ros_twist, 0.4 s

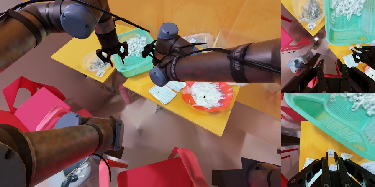R 440 139 46, 8 23 -97, 94 -34 0, 26. L 337 299 220, -1 0 -100, 51 -86 -1, 51. Camera -60 26 657, 48 23 -85, 25 -96 -12

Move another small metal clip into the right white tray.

right_twist: {linear: {x: -0.067, y: -0.040, z: -0.012}, angular: {x: 0.00, y: 0.00, z: 0.00}}
right_gripper: {position: 0.025}
left_twist: {linear: {x: 0.000, y: 0.000, z: 0.000}, angular: {x: 0.00, y: 0.00, z: 0.00}}
left_gripper: {position: 0.050}
